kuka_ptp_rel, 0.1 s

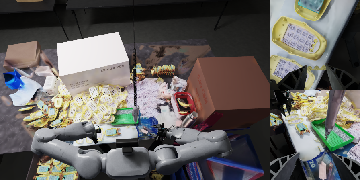R joints -114 21 55 -125 57 -30 11, 262 -170 182, 38 78 -50, 90 -44 0, 55. L joints 152 25 -106 -120 -62 42 -8, 249 292 60, 0 0 -100, -89 -46 0, 31. Camera -126 -27 1407, 53 -3 -85, -5 -100 0

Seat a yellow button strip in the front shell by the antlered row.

R: GRIP(55.7)
L: PTP_REL {A1 -1.72, A2 -1.35, A3 1.54, A4 1.01, A5 -2.64, A6 0.05, A7 0.84}
L: GRIP(24.3)
